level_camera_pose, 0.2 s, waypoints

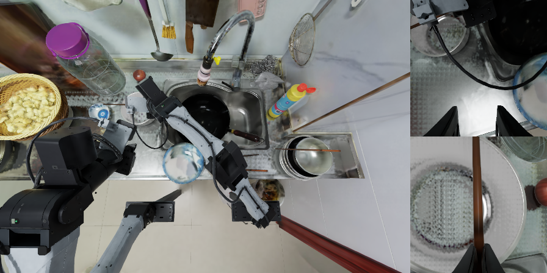R -241 593 296, -59 71 38, 1 -46 89, 7. L -225 441 88, 2 83 56, 93 19 -30, 30. Camera 704, 1 97 25, 100 -1 0
R440648324441571538501454589007 L444610272502583556593519470030

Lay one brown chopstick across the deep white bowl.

R439651323440572535500456590000 L444610272502582557593519470030
